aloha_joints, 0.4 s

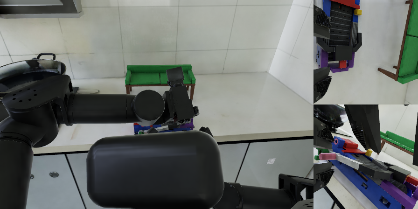R joints -43 -47 76 -134 -99 -42 -46, 493 -15 46, 88 40 -23, -1 -48 -88, 26. L joints -104 14 -96 -103 144 -9 75, 528 -121 105, 69 -17 -70, -4 -98 20, 55. Camera -67 20 562, 83 -7 -55, -8 -100 0
[-1.818, 0.247, -1.669, -1.805, 2.520, -0.159, 1.310, 0.67, -0.758, -0.817, 1.327, -2.342, -1.721, -0.727, -0.809, 0.31]

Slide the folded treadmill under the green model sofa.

[-1.928, 0.418, -1.676, -1.967, 2.611, -0.052, 1.261, 0.68, -0.735, -0.886, 1.348, -2.449, -1.653, -0.730, -0.882, 0.32]
